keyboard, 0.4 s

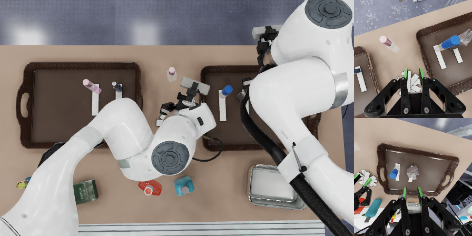R 247 697 149, 1 99 -10, 99 0 15, 38. L 48 784 113, 13 89 43, 95 1 -31, 38. Camera 854, 3 99 10, 100 -3 0

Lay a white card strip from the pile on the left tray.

R> a2 r4 s4 i2 e4 L> a10 f8 k1 e1
